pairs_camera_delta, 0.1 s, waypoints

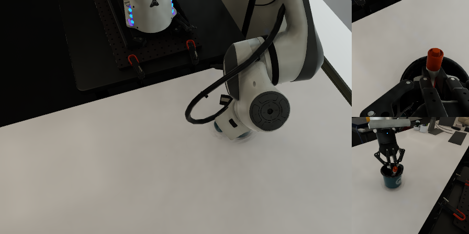R 186 -43 861, 8 -9 99, 99 16 -6, 17. Camera 825, 0 -51 -86

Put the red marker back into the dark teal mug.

position x=+3 y=+12 z=+8 rotation rx=-0.7 ry=+1.0 rz=-0.9 grip=-17
